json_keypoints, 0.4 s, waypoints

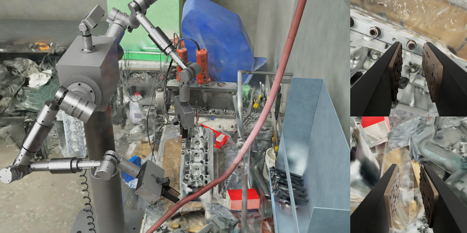R 372 -437 157, 78 2 -62, 0 -100 -2, 19. L 372 -70 184, 0 -1 -100, -39 92 -1, 19. Camera 487 -1560 1301, -9 82 -56, 99 10 0
{"right": {"points": [277.5, -439.5, 231.1, 371.5, -417.9, 157.0, 371.6, -456.9, 156.1]}, "left": {"points": [371.5, -69.0, 304.0, 364.1, -51.9, 183.8, 379.4, -88.1, 184.2]}}

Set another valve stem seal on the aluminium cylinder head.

{"right": {"points": [277.3, -439.6, 230.9, 371.3, -417.8, 156.9, 371.4, -457.2, 156.0]}, "left": {"points": [485.3, 30.1, 317.9, 490.0, 43.0, 197.1, 501.7, 6.0, 199.8]}}
